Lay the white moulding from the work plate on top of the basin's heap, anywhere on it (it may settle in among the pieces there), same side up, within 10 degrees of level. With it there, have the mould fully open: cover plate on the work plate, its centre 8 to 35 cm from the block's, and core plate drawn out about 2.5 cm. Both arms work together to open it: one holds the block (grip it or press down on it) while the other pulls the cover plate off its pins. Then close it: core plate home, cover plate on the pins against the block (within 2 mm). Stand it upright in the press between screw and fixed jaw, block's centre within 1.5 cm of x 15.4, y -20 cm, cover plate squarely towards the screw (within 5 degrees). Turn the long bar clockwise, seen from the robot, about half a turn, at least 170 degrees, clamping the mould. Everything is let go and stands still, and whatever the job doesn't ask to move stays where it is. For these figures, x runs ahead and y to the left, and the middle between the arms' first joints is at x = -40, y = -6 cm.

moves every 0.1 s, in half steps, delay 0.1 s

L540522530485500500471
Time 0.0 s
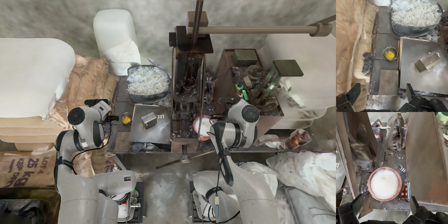C557 R576716381500587549600500499089e562672229 L411718380502588548600497501089e432670232

L580542560471502500471
L615558589456502500474
L635562613448502500485
L641566626444500500500
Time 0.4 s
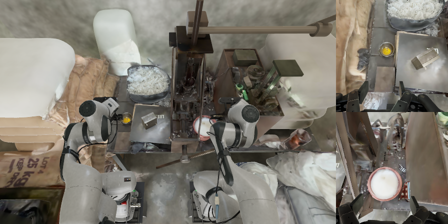C557 R576716381500587549600500499089e562672229 L423725387501594535600499500059e431659245

L642568630441500498500
L640568630441500498500
L642566630443500498500
L639564626445500497500
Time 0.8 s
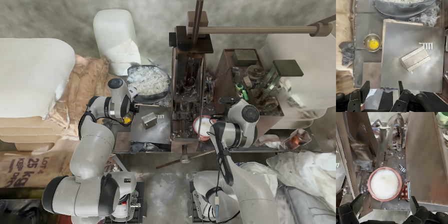C557 R576716381500587549600500499089e562672229 L440735400500599513600500499059e430645274

L636562623448500499500
L626560618452498501500
L621560615459498503500
L616560606468498503500
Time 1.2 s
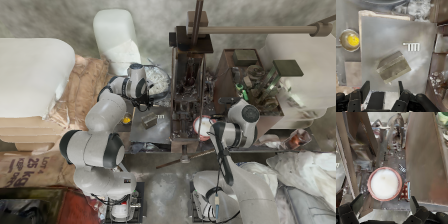C557 R576716381500587549600500499089e562672229 L463747417501599486600499499059e431646314

L611558597474500503500
L607556588480500504500
L601552583485498504500
L578546567490498503500
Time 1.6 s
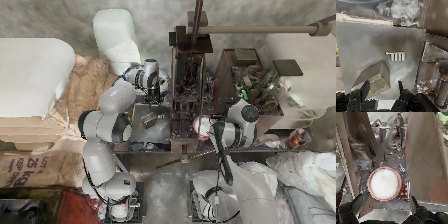C557 R576716381500587549600500499089e562672229 L477757427501597476600499498059e434655335

L557540552492498502500
L529520535
L511502524
L503488516
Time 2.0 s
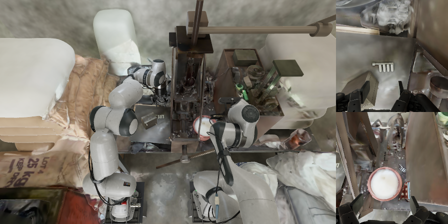C557 R576716381500587549600500499089e562672229 L486765433502596472600498499059e438664347

L501482510
L500482508
L502488506
L503496503
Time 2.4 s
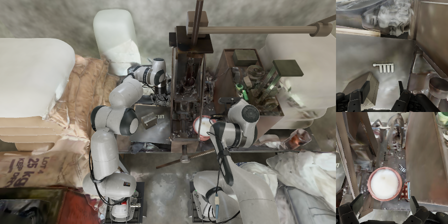C557 R576716381500587549600500499089e562672229 L485763434501596472600499499059e438665348

L502502501
L502504499
L502504499
L502504499
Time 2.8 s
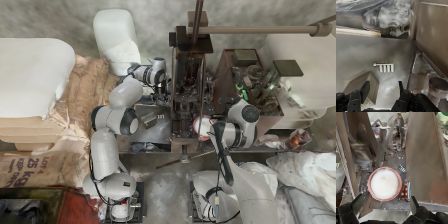C557 R576716381500587549600500499089e562672229 L485762434500596472600499499059e438666348

L502502501
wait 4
L502528491
L499558482
L499560482
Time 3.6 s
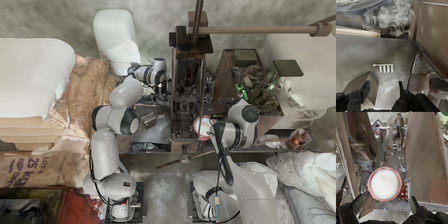C557 R576716381500587549600500499089e562672229 L486765434500596471600500499059e438666349

L498578478502498499500
L495584474
L493568477504496501500
L491566477504496501500
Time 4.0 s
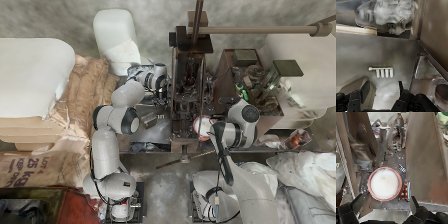C557 R576716381500587549600500499089e562672229 L486776431500595470600500500059e438668350

L490560480506496500500
L489552482506498500500
L489548482
L488542487
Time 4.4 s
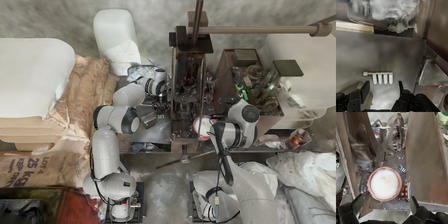C557 R576716381500587549600500499089e562672229 L486783429500595470600500501059e438668351

L488536489
L489530491
L490526493
L491524492
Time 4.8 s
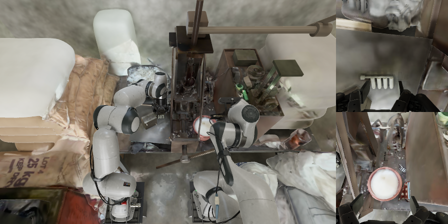C557 R576716381500587549600500499089e562672229 L486787427500595470600500501059e438669351

L491524492
L491526492
L491524492
L490518495
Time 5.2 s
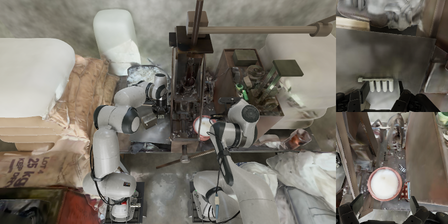C557 R576716381500587549600500499089e562672229 L486790427500595470600500501059e439669352

L491512496
L491510496504498499460
L491510496504498499460
L493512496504498499460
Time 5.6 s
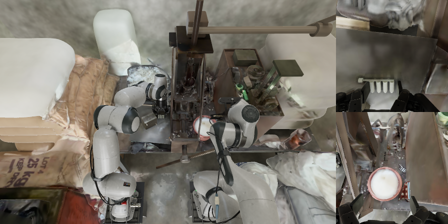C557 R576716381500587549600500499089e562672229 L486790427500595470600500501051e439669352

L496514493504500499460
L496514493504500499460
L496514493504500499460
L496514493
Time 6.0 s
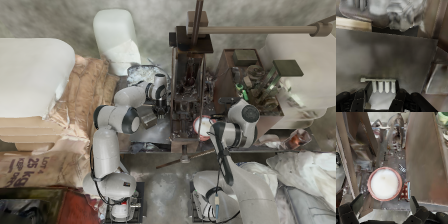C557 R576716381500587549600500499089e562672229 L485790427500595470600500501046e439669352

L496514493
L496514493
L496514493
L496514493
L496514493
L496514493
L496514493
L496514493
L496514493
L496514493
L496514493
R473502491 L496488501
R445504483 L496462507
R419506473 L492422523
R406508465 L489386534504502499490
R403508461 L474364553504512501490
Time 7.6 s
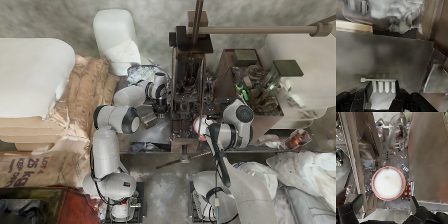C557 R569717380501587548600500500089e562673228 L486786429500596472600500501046e438669351

R405508461 L459360568504524501490
R407508467501500502500 L441372586504538501490
R408508470 L433388599505546503490
R408508477499496502500 L425420613505556503490
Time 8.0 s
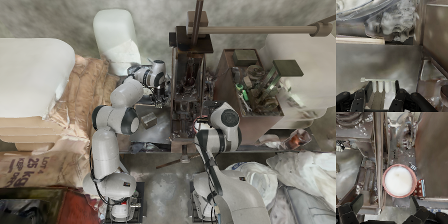C557 R553718376500587549600499500089e564677225 L479764441494597476599503487046e438669351

R407508481 L423446624505564503490
R406508485496494501500 L422480635503572503490
R405508490496494501500 L421502644503576503490
R405506494494494502500 L420512648505580503490
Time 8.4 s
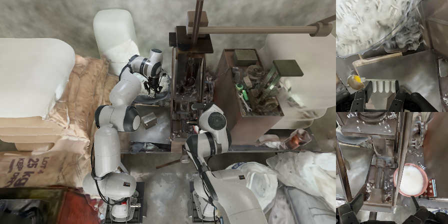C557 R541719374499587548600499504089e567678225 L467757456485597483591507459046e438675356

R400502500494494502500 L419516651505582503490
R397498505494494502500 L425518638505578503490
R396498509496494501500 L433520628505572503490
R395498512496494501500 L453536597505552503490
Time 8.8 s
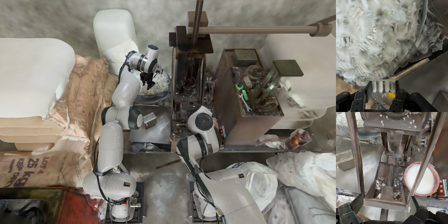C557 R526720372497589546600499508089e568673229 L453760479477597495565511425046e439693366

R393498512497494503500 L473550572504536501490
R391498513497494503500 L488558545502522501490
R391498511495492504500 L496558530502514499490
R391498511495492504500 L498550523502510499490
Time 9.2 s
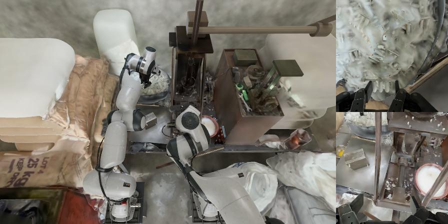C557 R513721372496589545599498511089e568667234 L450768486476597498555512418046e441706370

R389500511495492504500 L499542519504508499490
R389500511495494504500 L497534518504508499490
R388500509495494504500 L496528514504508499490
R415498510497496503500 L494518508502506499490
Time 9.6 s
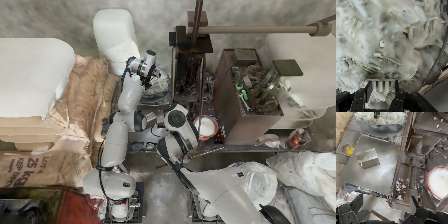C557 R499722372495590543599498516089e565661240 L451776488477597500554513417046e441711371

R445496510 L492506502e491484498
R470496511 L492500500
R484494509 L492500500
R488492508 L491502498
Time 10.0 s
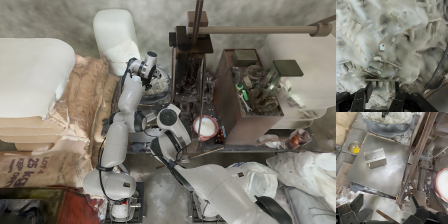C557 R492722372494591541598499518089e563657245 L451777489476597501553513416046e441711371

R490490507 L491502498
R490490507 L491500498e491484498
R490492507 L491500498e493484498
R490492507 L491500498e493486498
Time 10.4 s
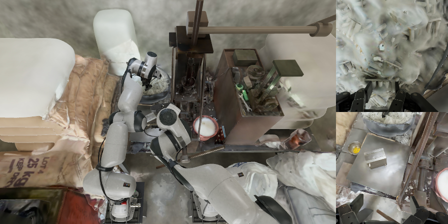C557 R492722372494591541598499518089e563657245 L451777489476597501553513416046e441711371

R492494507 L491500498e493486498
R492494507 L491500498e494486500
R493496506 L491500498e494486500
R493496506 L491500498e494486500
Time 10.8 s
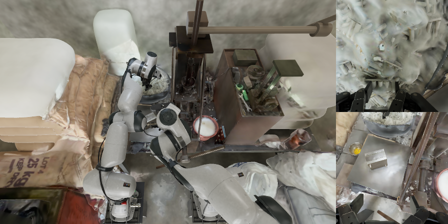C557 R491722373493591541598500517089e563657245 L451777489476597501553513416046e441711371

R495498506 L491500498e494486500
R495498506 L493502498e496488499
R497498505 L496504493e498492499
R497498505 L502504491
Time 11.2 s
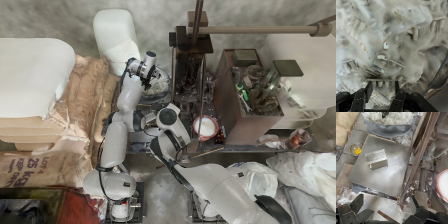C557 R491722373493591541598500517089e563657246 L449777490476597502553514416046e440709371

R497498503 L505504490e504500499
R497498503 L505504490
R497498505 L506504492
R497498505 L506502492e504504501
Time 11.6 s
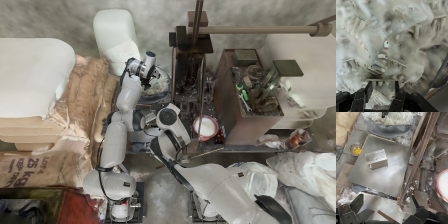C557 R491722373493591541598500517089e563657246 L449777490476597502553514416046e440708371

R497498505 L506502492
R497498505 L506502492
R497498505 L506502492
R497498503 L506502492
R499498502 L506502492
L506502492
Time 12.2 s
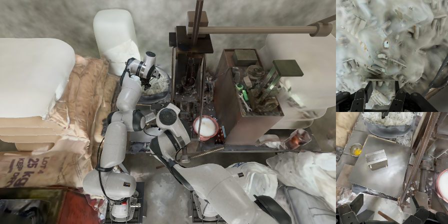C557 R491722373493591542599500517089e562657245 L449777490476597502553514416046e440708371

L506502492
L506502492
L506502492496502499516
L506502492496502501516
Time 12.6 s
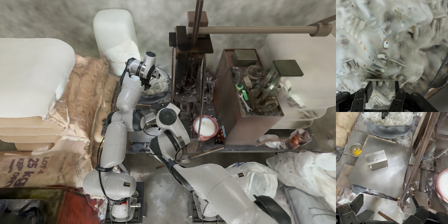C557 R491721373493591542599500517089e562657245 L449777490476597502552514416046e440708371

L504502493498500501516
L503502497498500501509
Le502506501
hold
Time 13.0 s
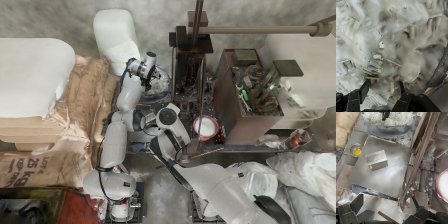C557 R491721373493591542599500517089e562657245 L450777488476597500552513415062e440708371

hold
L499498502
L499498504
L499498504
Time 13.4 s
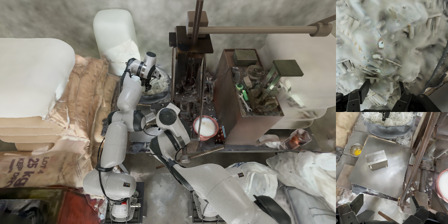C557 R491721373493591542599500517089e562657245 L450778488477597500552512415062e440708371

L499498504e499506502
L499498504e499506502
L500498506e499506502
L498498507
L498498507e499506502
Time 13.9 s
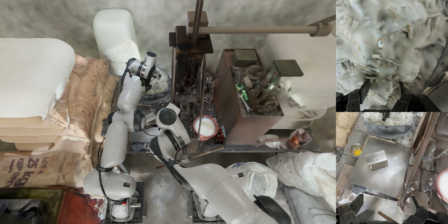C557 R491721373493591542599500517089e562657245 L450777488476597500552512415062e440708371

L498498507e498506501
L500498506e498506501
L500498506e496506501
L500498506
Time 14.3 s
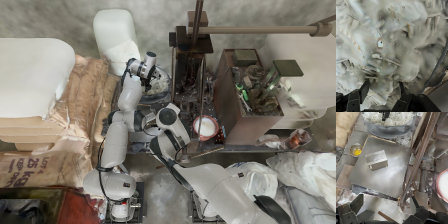C557 R491721373493591542599500517089e562657245 L450777488476597499552512415062e441708371

L498498507
L494498508
L492498509
L490498509e494506502
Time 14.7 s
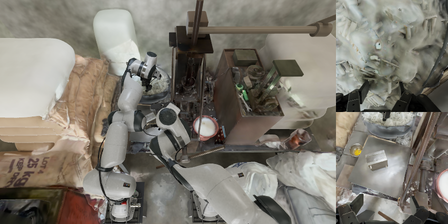C557 R491721373493591542599500517089e562657246 L451777488477597499551512415062e441708371

R486510523498492499460 L490462503e493474496
R472520546496484499460 L491428496e489450491
R459530566495476497460 L491418484507500494527
R466528556493480498460 L492424465507500490527e451344454
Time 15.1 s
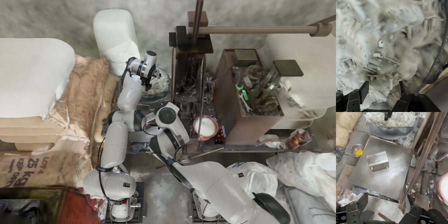C557 R488723377491591541598500522065e560654250 L451772488477597501552513415066e439703370

R463530559493480498460 L487432439510500483523e431302426
R474520541495484497460 L486454435506498486513
R470520548495480497460 L485482396503500480500
R479512535497484497466 L491524374502500479500
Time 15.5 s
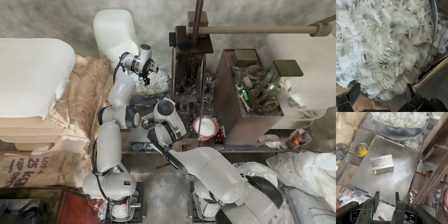C557 R483727384487592537596501529024e557649260 L449757487486599509552515416089e432684363

R475518549496480495477 L493536352506502469500
R484514538498486494487 L487554341501502475500
R477520550498482494500 L481576297497504470500
R484516538499486496500 L486600306491506477500
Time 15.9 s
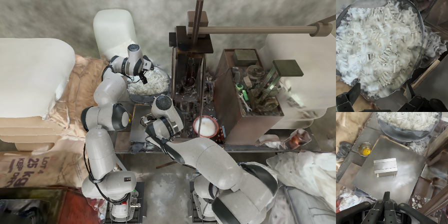C557 R480729389486593535594501535000e555646268 L449748482502598521554516418089e425667351

R477522548499482496500 L483596284499506469500
R474528555498480494500 L482576280508506462500
R482524545498484494500 L476536332514502469500
R479530550496484495500 L460508341518498474500
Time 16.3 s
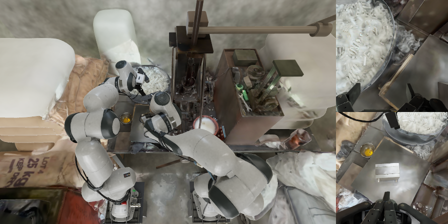C557 R476731394484593533591501541000e553644276 L450758458524595520553504415089e421654334

R485522535499486496500 L464490383518496482500
R482526539499486496500 L472474387522498477500
R489520528501488496500 L475472414522498481500
R487526535501488496500 L473468391527498471500
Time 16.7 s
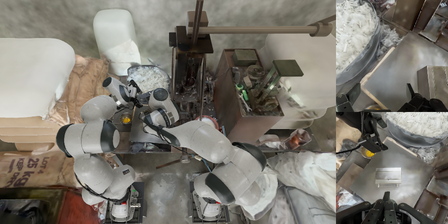C557 R473735400482594530589502546000e551643285 L447759438539588526553501415089e424646316

R488534537501488496500 L473466364530500460500
R487542541501488496500 L470460338534502451500
R487550541501490496500 L473468341534502451500
R488554539501492496500 L483476355532500453500
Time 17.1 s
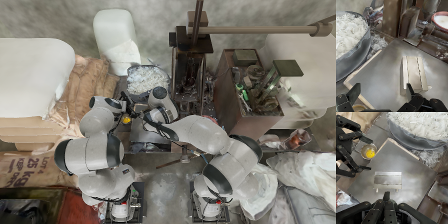C557 R471739404481594530587502549000e550643292 L444758418559573535553499415089e430643301

R489556534501494496500 L510510399527500463500
R490556530501494496500 L530540437521500471500
R489554528 L538550474513500482500
R489554526 L540548501509500487500
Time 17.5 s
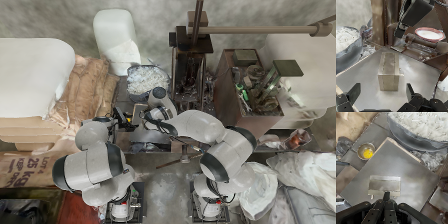C557 R470747409481594529586502551000e549644301 L445761401572555543552499415089e432643292

R490538517 L525530516504500493500
R492524509 L514514521
R495512504 L504504522
R496504499 L501496525
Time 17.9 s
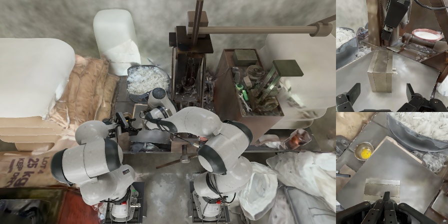C557 R469752412481594528585502552000e548645307 L449767398574551544552499415089e430642296

L501494525
R499504498 L501494525
R501504498 L501494525
R501506498 L501494525
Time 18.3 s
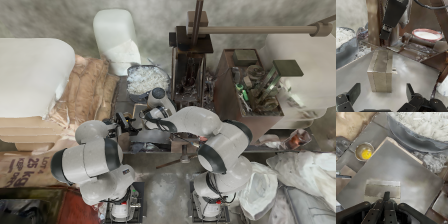C557 R469752412481594528585502552000e548645308 L449767399574550544552499415089e430642296

R501506498 L501494525
R501506498 L500496521
R501506498 L498500515
R501506498 L496502509
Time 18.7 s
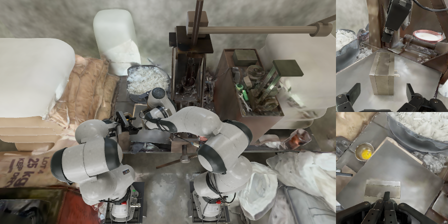C557 R469752413481594529585502552000e548645308 L450765401574550545552500414089e429642297

R501506496 L497504505
R501504496 L497504503
R501504496 L497502503
R501502496 L497502503
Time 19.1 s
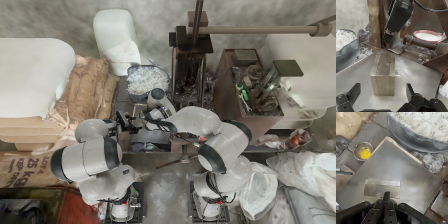C557 R469752413482594529585500552000e548645308 L450766401574550545552499414089e429642298

R501502496 L497502503
R501502496 L497502503
R501502496 L497502503
R501502496 L497502503
R501502496 L497502503
R501502496 L497502503
R501502496
hold
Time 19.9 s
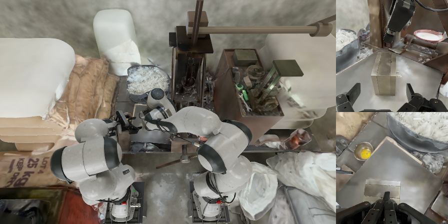C557 R469752412482594529585500552000e548645308 L449766402574550545552500415089e429642298

hold
hold
hold
hold
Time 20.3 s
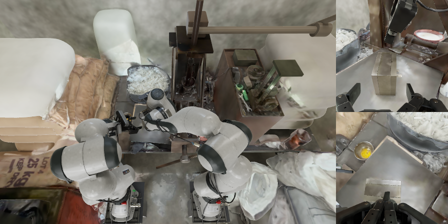C557 R469753412482594529585500552000e548645308 L449766402574550545552500415089e429642298

hold
R502498501
R502514501 L514508506
R500532500 L529518514
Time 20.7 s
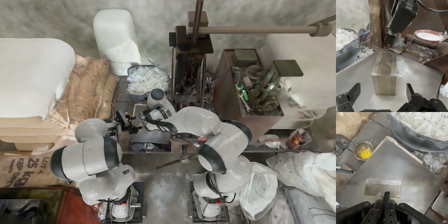C557 R469753412482594529585500552000e548645308 L449766402574550545552499415089e429643299

R499542498 L539524520
R498544499 L542526521
R496538501 L535524519
R495526504 L521518515
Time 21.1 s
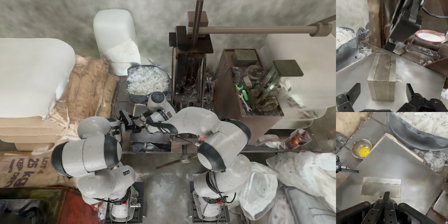C557 R469759411482594530585499552000e548645310 L455769404574551545553497415089e428643302

R495520504 L516516512505502503500
R495516504 L513514511505502503500
R496516501 L513512511505502503500
R496516501 L515512510505502503500
